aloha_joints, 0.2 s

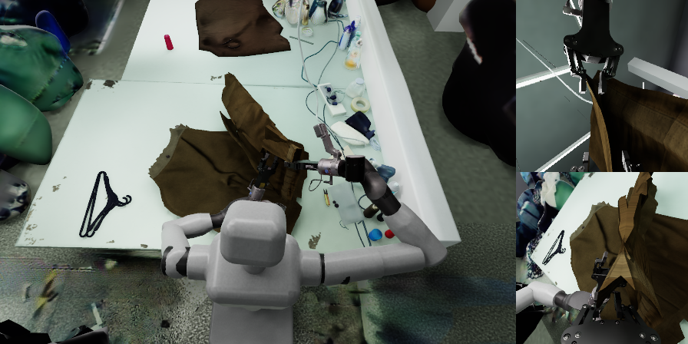R joints 100 79 -80 -121 148 50 -21, 382 -116 418, 38 73 -57, 52 -67 -52, 21. L joints -33 22 77 -94 25 16 61, 446 -49 348, 68 -33 65, 28 -71 -65, 50. Camera -149 -1 1288, 49 1 -87, 5 -100 2
[-0.580, 0.387, 1.337, -1.635, 0.440, 0.280, 1.067, 0.71, 1.752, 1.387, -1.395, -2.105, 2.590, 0.881, -0.369, 0.30]

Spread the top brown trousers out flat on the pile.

[-0.593, 0.395, 1.299, -1.664, 0.440, 0.287, 1.020, 0.70, 1.752, 1.388, -1.395, -2.105, 2.590, 0.880, -0.368, 0.01]
